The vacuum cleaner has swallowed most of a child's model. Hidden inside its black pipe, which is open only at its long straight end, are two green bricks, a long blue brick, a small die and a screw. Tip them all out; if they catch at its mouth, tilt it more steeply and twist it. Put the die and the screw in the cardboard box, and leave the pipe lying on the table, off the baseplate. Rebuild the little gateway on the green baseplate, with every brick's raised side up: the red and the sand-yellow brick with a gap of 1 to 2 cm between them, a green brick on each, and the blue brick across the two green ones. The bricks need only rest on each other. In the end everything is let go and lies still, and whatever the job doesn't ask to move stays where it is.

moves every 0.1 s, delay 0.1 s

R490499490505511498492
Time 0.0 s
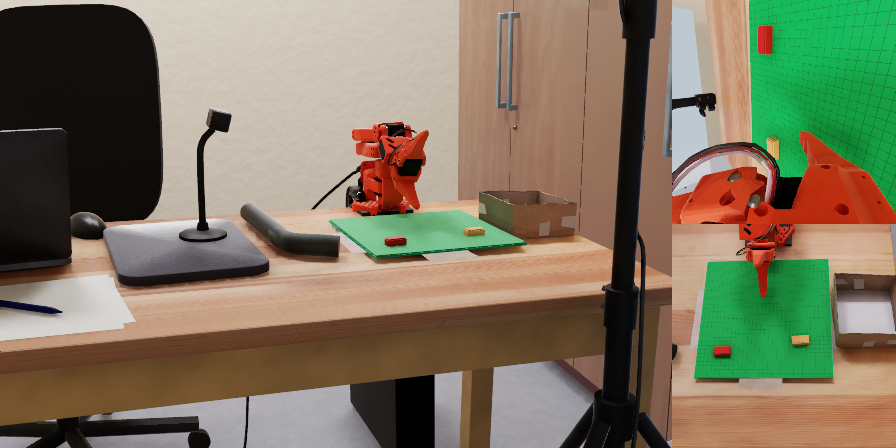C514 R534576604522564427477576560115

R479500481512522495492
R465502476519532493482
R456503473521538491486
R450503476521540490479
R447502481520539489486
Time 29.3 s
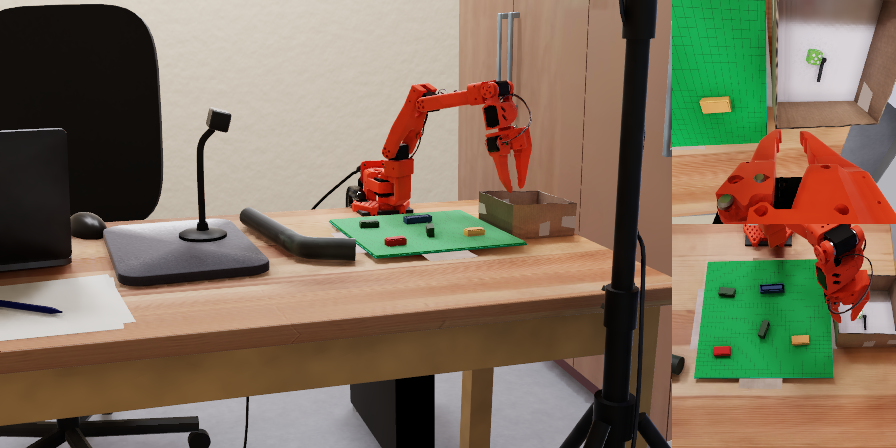C514 R565571594515597483594492534020

R453513468502501507509
R451512472503502506506
R448512476503502505509
R446513481504501505507
R446513486505502504509
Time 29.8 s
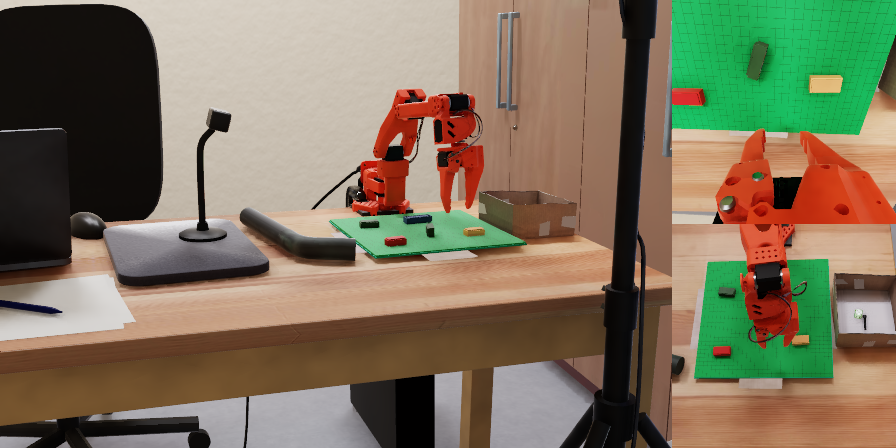C514 R542575581505599485594500534032

R447515491506502504506
R461513495505501502506
R474513499506501501500
R487508501504501501500
R494504501
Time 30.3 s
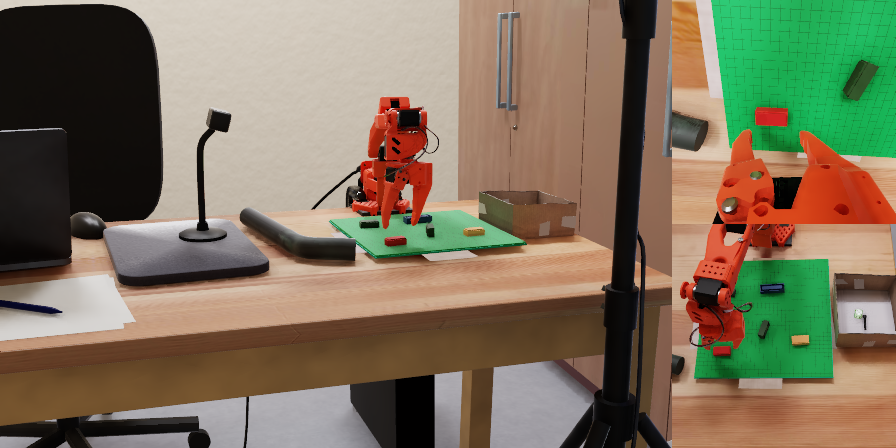C514 R525580578501600492595502533040

R497502500
R498503500
R497503501
R497504501
R498502500
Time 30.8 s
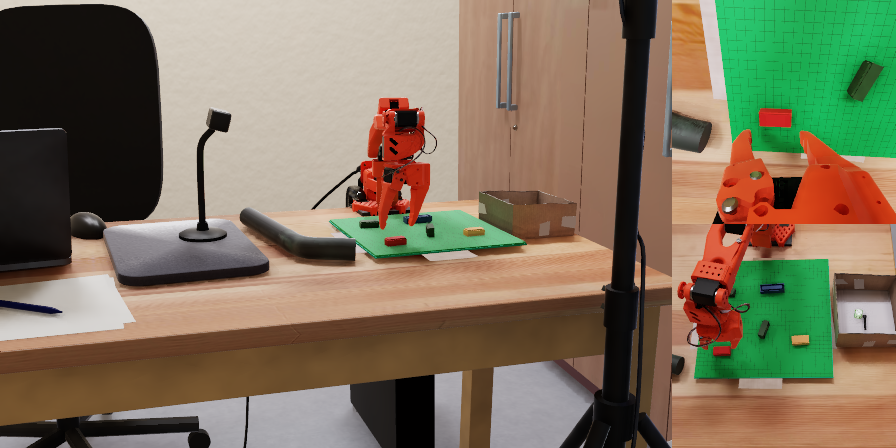C514 R524580578501600492595502532040

hold
hold
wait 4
R500503500
R500505499498500500500
R500509499
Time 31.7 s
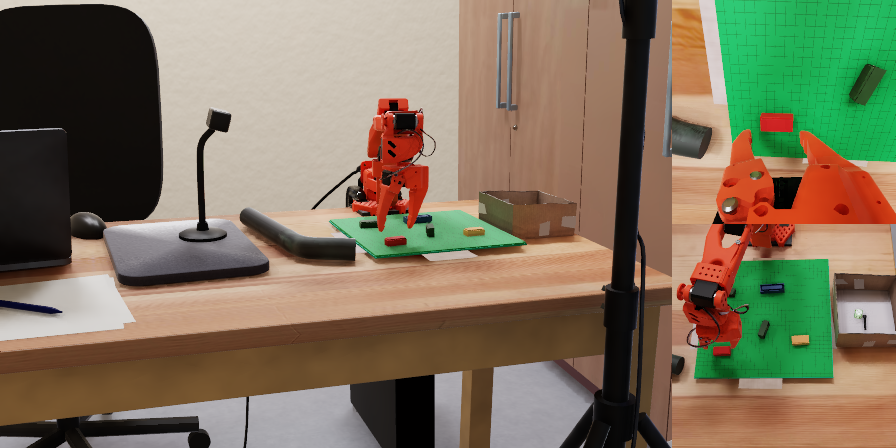C514 R524584579500600495595501532040

R500511499499501500500
R500508499
R500508500499502500500
R499504499
R499501499
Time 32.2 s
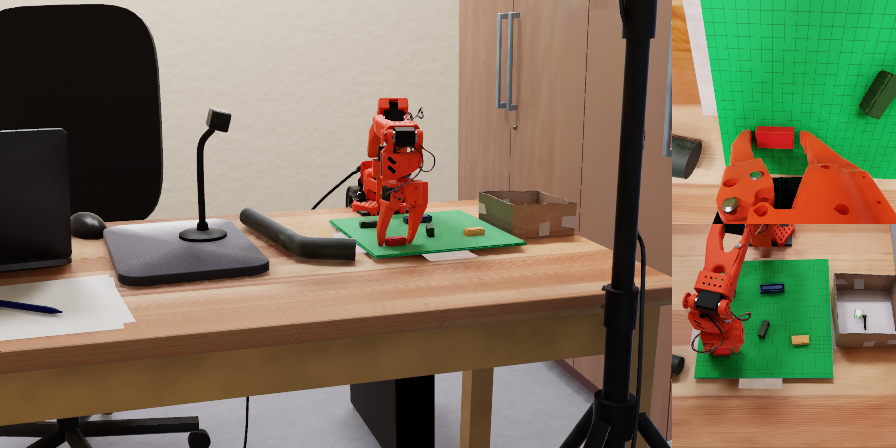C514 R524587578500600493595502532040

R497499499500502500495
R495499499501503500495
R497500500500502500485
R500500500500501500488
R500499500500501500492
